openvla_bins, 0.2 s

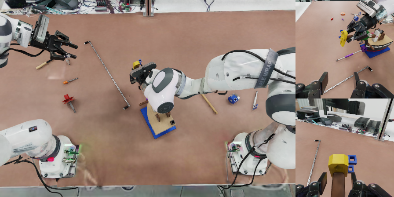R -54 -161 951, -36 -57 74, 89 -43 10, 47. L -344 -218 822, 78 20 60, 3 94 -35, 48. Camera 1042, -1 -34 -94

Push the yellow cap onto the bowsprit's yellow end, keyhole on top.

128 128 128 128 128 128 140 128 128 128 128 128 128 144
